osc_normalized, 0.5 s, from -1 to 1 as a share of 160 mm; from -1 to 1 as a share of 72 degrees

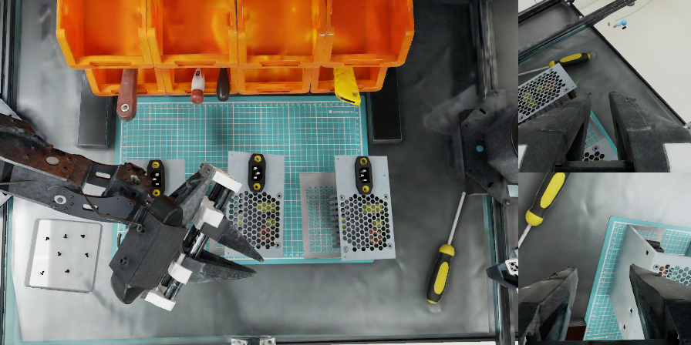R -193 -319 232, -15 34 -93, -25 90 37, 39. L -178 2 285, -40 -82 -40, -85 50 -18, 13. Camera -161 1 806, 16 -2 -99, -2 -100 2

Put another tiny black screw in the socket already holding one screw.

[0.000, 0.000, 0.000, 0.000, 0.000, 0.000, -0.40, -0.104, 0.434, -0.010, 0.055, -0.059, -0.164, 0.57]
